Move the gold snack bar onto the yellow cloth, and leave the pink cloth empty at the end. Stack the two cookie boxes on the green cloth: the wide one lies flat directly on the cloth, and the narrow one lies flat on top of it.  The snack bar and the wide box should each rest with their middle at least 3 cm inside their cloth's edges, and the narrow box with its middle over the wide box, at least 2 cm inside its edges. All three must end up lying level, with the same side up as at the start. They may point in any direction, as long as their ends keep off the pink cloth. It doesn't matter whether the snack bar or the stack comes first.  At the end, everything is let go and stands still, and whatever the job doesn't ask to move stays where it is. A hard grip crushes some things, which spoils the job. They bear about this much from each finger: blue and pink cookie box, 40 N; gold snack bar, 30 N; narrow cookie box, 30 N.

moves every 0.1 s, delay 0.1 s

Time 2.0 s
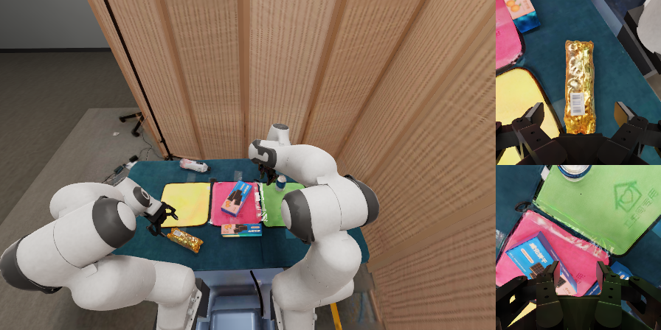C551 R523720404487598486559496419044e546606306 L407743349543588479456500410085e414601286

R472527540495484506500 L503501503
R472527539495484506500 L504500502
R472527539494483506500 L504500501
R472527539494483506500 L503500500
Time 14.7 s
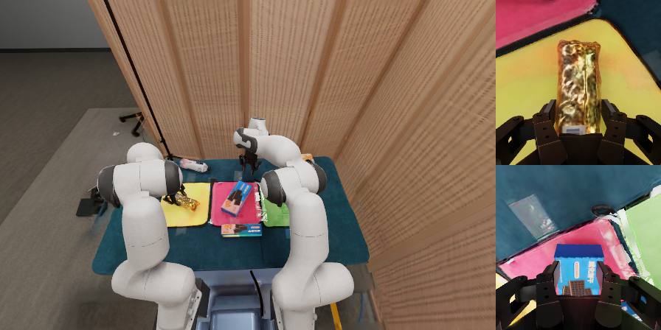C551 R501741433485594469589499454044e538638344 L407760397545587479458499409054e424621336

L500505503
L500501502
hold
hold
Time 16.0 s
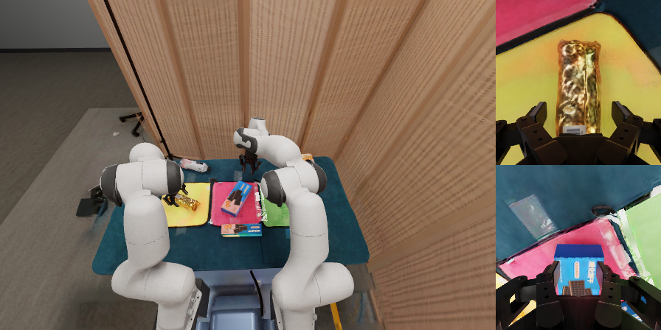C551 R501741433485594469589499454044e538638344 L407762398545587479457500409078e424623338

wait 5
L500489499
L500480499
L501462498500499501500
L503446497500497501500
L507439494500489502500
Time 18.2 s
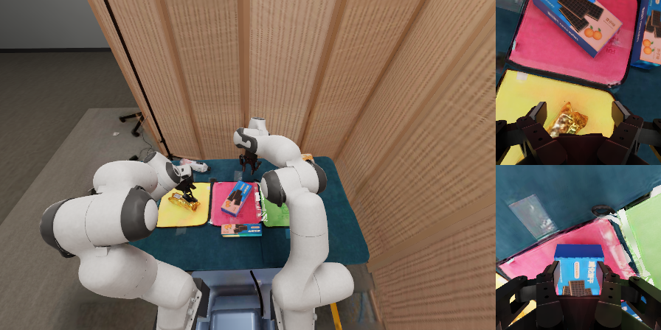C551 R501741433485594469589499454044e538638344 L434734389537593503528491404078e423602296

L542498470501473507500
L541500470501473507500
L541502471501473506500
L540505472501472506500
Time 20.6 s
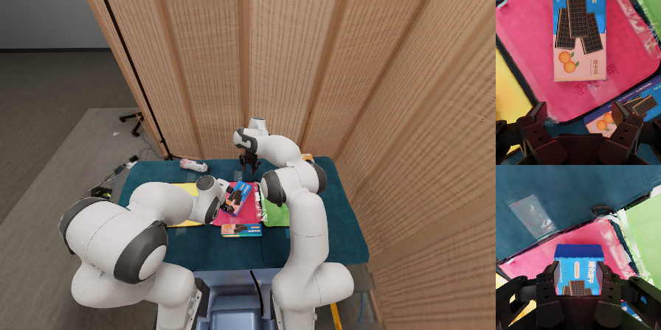C551 R501741433485594469589499454044e538638344 L469741373510598517588499453078e433601287

L498501498
hold
hold
L501498500
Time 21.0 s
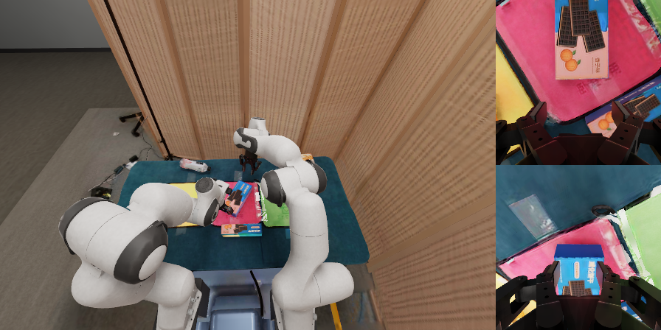C551 R501741433485594469589499454044e538638344 L468742372510598518588500453078e433601287

L501498500
L501498500
L501498500
hold
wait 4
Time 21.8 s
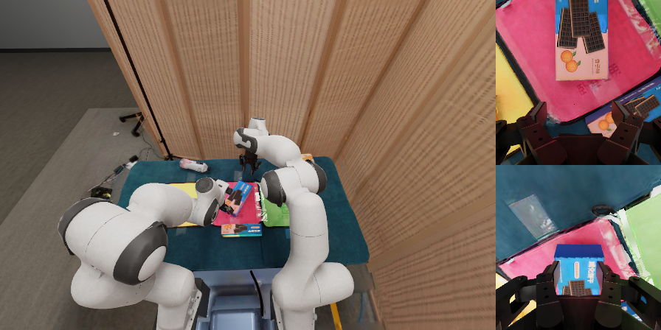C551 R501741433485594469589499454044e538638344 L468741373510598519588500453078e433601287

hold
R500506500 L501507498499500500467
R500512499 L502513498499500500467
R501523498 L503524498499500500470
R501532496 L504534500499500500479
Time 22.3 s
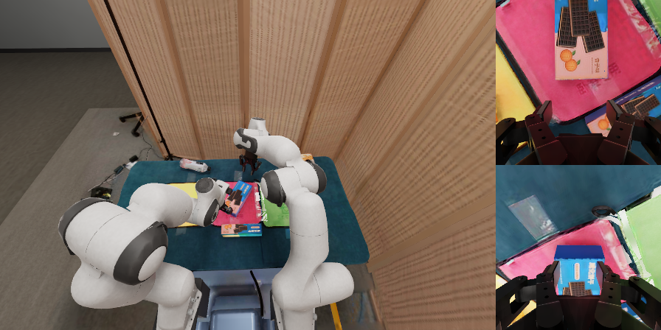C551 R501742434485594469588499453044e538639345 L468742372510598519588500453061e433601288

R500539494 L504543502499500500488
R500540493 L503546504
R500531493 L501539505
R499525494 L501535507
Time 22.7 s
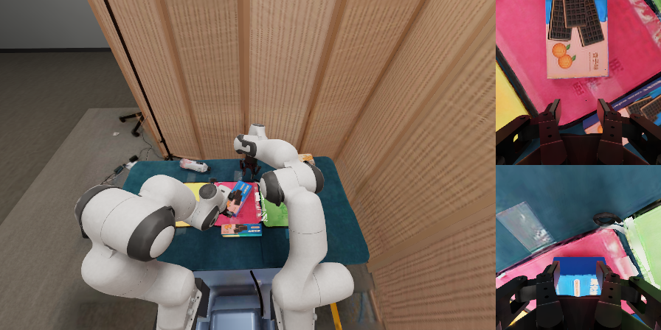C551 R501753433485594469588499452044e537642347 L469751371509598519588502452045e435603298

R499519495 L502529509
R499516495 L504526509
R499514495 L504523508
R499512495 L503520508
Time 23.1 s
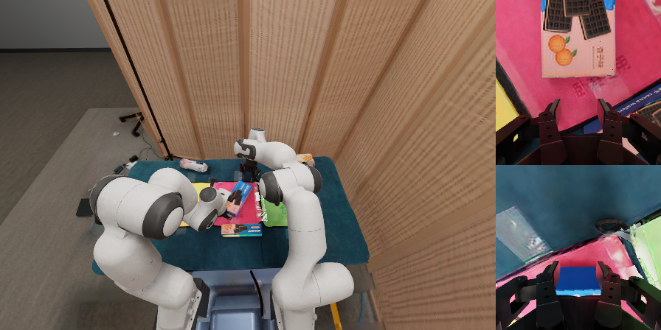C551 R501759433484594469588499452044e537645348 L469757371509598518588500453045e436605308

R499510495 L502518508
R499510495 L501517508
R499510495 L500517508
R499511495 L500518508
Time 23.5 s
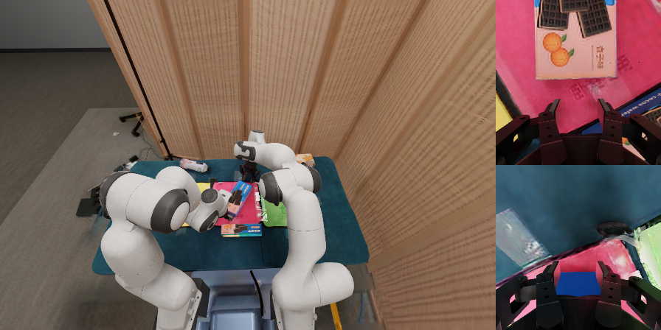C551 R501762433484594469588499452044e537647349 L470761371510598518588500452045e439607312

R500509495 L499515508
R500506495 L499513508
R500503496 L499510508
R500501496 L499508508
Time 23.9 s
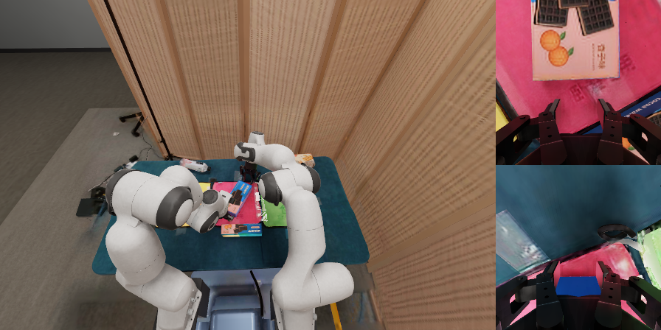C551 R501765432484594469588499452044e537648349 L470763371510598517588500452045e440609315

R500500496 L499507507
R500500496 L499507507
R500500496 L499507506
R500499497 L499506504
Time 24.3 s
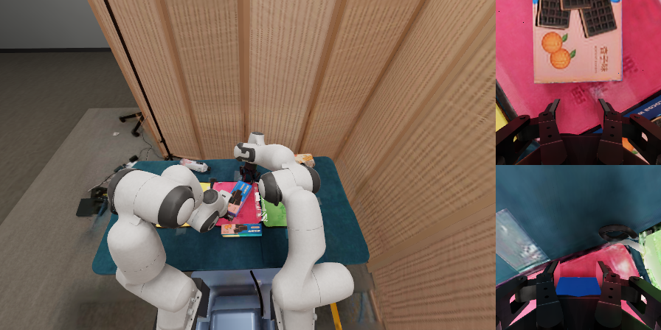C551 R501765432484594469588499453044e537648350 L470764372510598518588500453045e441609316

R500498497 L500504502
R501497498
R501496499
R501496499 L499498500
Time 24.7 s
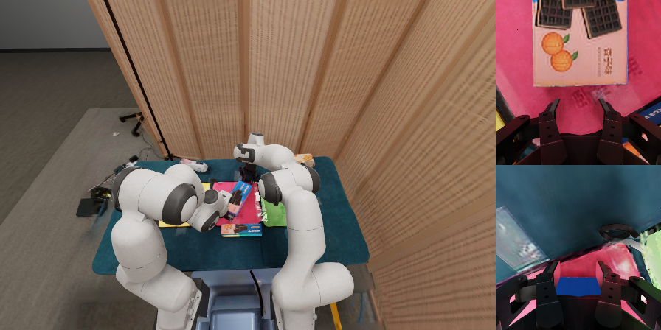C551 R500766432484594469589500454044e537648349 L470766373510598518588500453045e442611318

R501497499 L499497500
R501499499 L499498500
L499498500
L499498500
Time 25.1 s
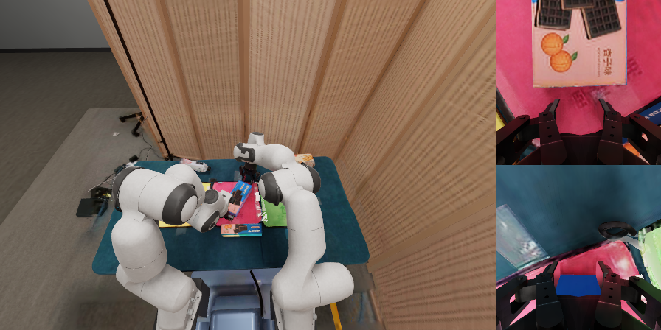C551 R501765431484594469589500454044e537647349 L470766373510598518588500453045e442611318

L499498500
L499498499
L499498499
L499498499
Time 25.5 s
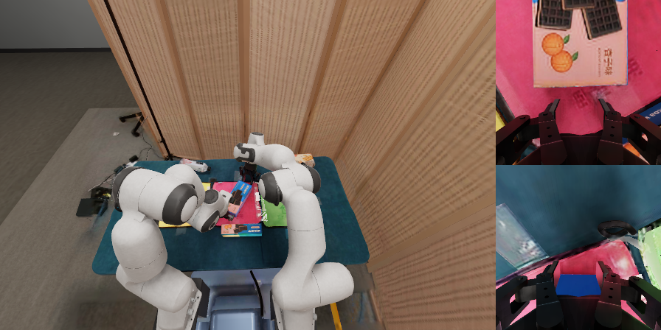C551 R501765431484594469589499454044e537647349 L470765373510598518588500453045e442611318

L499498499
L499498498
L499499498
L499500498
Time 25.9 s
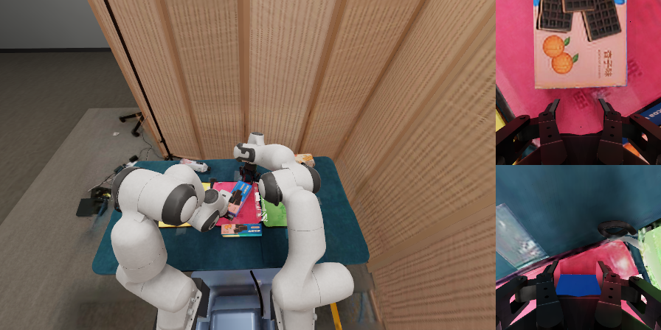C551 R501765431484594469589499454044e537647349 L470765374510598518588500453045e442610318

L499500498
L499500498
hold
hold
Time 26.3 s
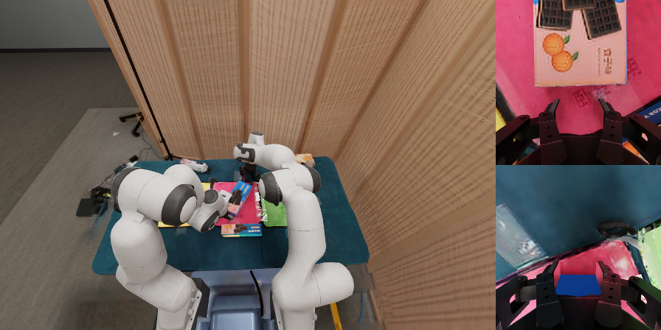C551 R501765431485594469589499454044e537647349 L470765373510598518588500453045e441610317

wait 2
R499500498 L502500503
R497500494 L504500507
R495500492 L505500509
R494500489 L507501512
R492499487 L507502512
R491497486 L506503513
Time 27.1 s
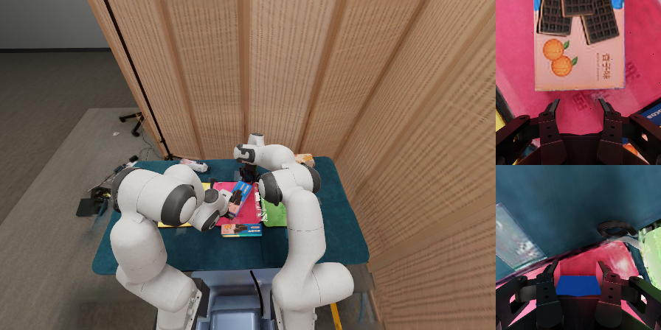C551 R501766430485594469589499454044e537647349 L471764375510598519588500453045e441610317

R490496485 L506503513
R490495484 L506504514
R489495483 L507504515
R488496481 L509503517
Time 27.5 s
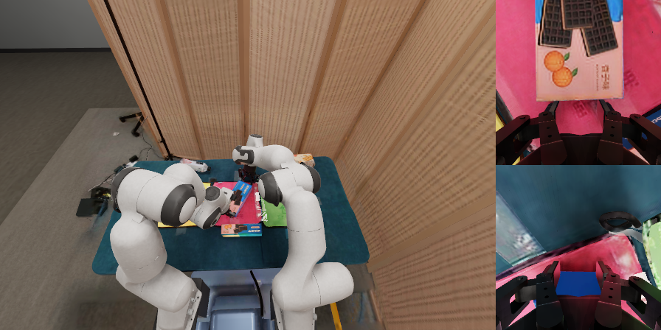C551 R499766428485594470589499454044e536645348 L472763377510598519588500453045e441610317

R487496478 L511502520
R485497474 L513501523
R485492474 L512490523
R485486475497500502500 L512480523
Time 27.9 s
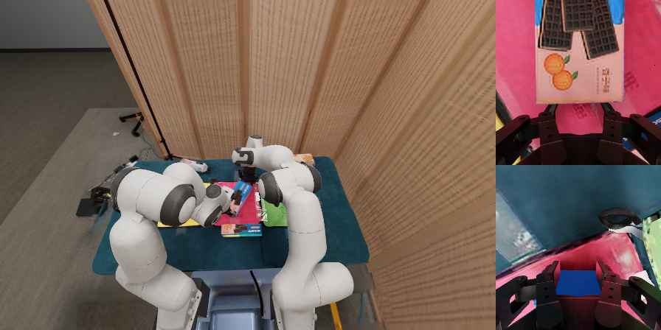C551 R499766428485595473589500453044e536643347 L472763377509598516588500453045e441610317

R485474475496500502500 L512468523
R485464475496500502500 L512456523504500498500
R485456474495500502500 L512449522504500498500
R486452471494500502500 L513445520505500498500
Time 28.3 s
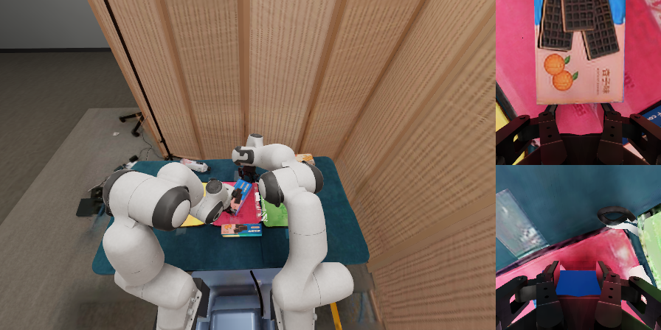C551 R499761428485596475588502453044e536639345 L473758378508599514589500454045e438607312

R488457468493500502500 L513451516505501498500
R489463465492500501500 L514457514505501498500
R488476465492499501500 L513469513505501498500
R486486466491499501500 L512479514504501498500
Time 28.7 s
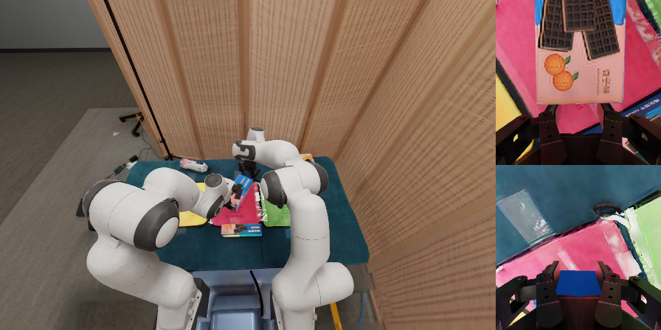C551 R500750429485596477588503453044e537634341 L474747378508599515589500454045e435603301

R485493467491499501500 L511486516504501498500
R485495469492500502500 L511490517504501498500
R485495470492500502500 L511491518504501498500
R485495471492499502500 L511490519504501498500
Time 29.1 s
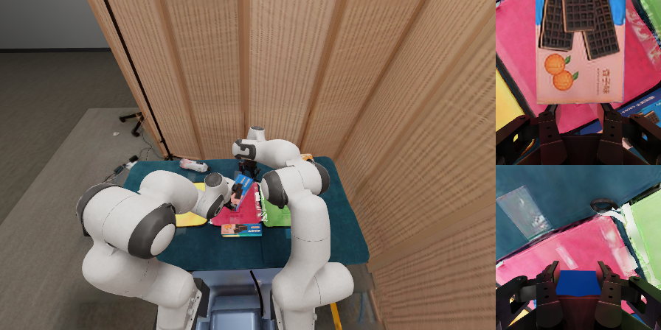C551 R500749427485596476588502453044e538632340 L474745377507599515589500454045e435603298

R485494472492499502500 L511490519504501497500
R484494472492499502500 L511490519504501497500
R492493464492503502500 L513489515504505498500
R499492457492507502500 L516489510504508498500
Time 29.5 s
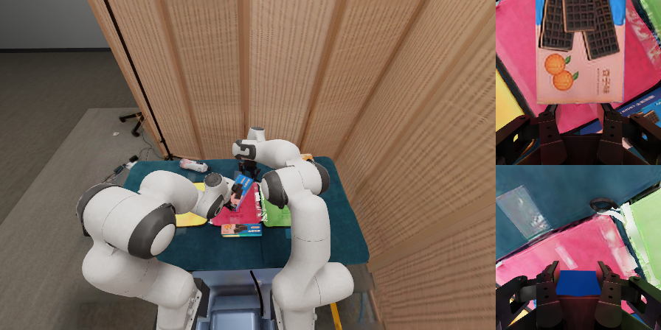C551 R500749427485596476588502453044e538632340 L474745377508599514589500454045e435603298

R507490448493511502500 L519488506504512498500
R511489443494514503500 L522487502504515497500
R513488440495516504500 L524486501504517497500
R514487439495517504500 L525486500504517497500
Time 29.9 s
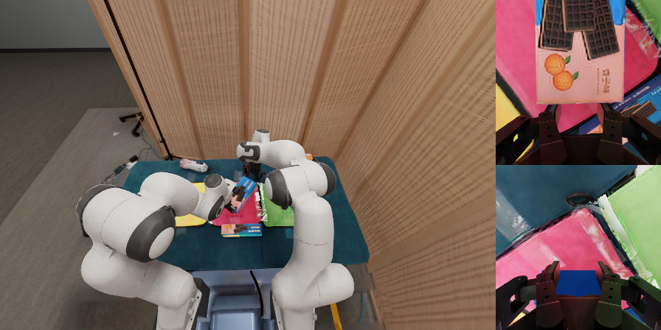C551 R507749421483596476583500444044e541627336 L475745374509599513583499444045e435602297

R514487440495517504500 L528487501504517497500
R514488442496517503500 L530487502504518498500
R514489445496517503500 L532488504504518498500
R514490447496517503500 L535488506504518497500
